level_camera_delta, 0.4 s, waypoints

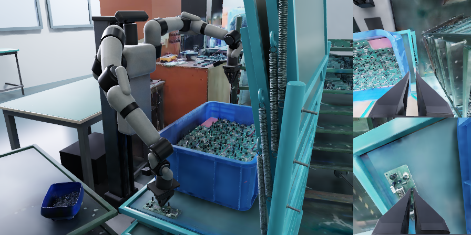R -55 652 876, -11 98 15, 76 -1 65, 5. L 299 353 1542, 3 100 2, 62 -4 78, 14. Camera 666, 0 34 94, 100 0 0

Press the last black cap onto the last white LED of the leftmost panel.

R500499498499500500515 L500500501500500500500
